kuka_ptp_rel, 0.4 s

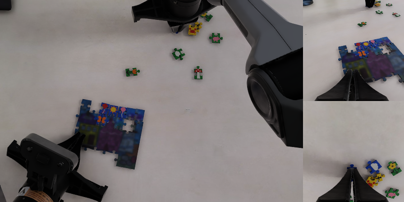R joints 24 137 -109 0 66 11, 430 -103 15, 0 1 -100, 23 -97 -1, 1. L joints -73 120 -17 -45 -70 -5, 214 64 12, 78 -38 -50, -44 -90 -1, 1. Camera 19 -10 831, 31 -6 -95, -1 -100 6

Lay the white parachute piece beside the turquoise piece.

R: PTP_REL {A1 0.30, A2 -1.09, A3 0.29, A4 -0.20, A5 0.19, A6 0.68}
R: GRIP(1.5)
L: GRIP(1.1)
